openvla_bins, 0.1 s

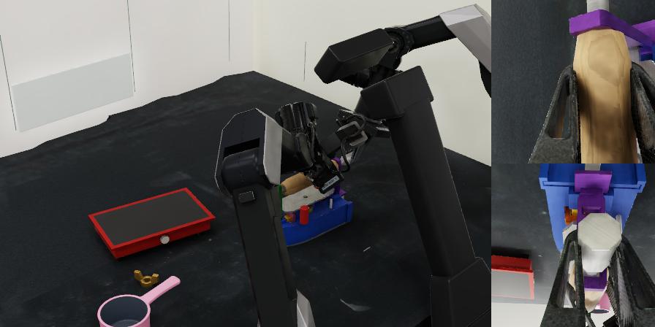R 215 -17 1493, -33 90 27, 62 43 -66, 20. L 157 11 1452, 31 12 94, 53 80 -28, 30. Camera 843, 0 -87 -49

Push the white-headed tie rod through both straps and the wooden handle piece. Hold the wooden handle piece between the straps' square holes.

126 128 127 126 127 127 42 129 129 128 127 128 127 74
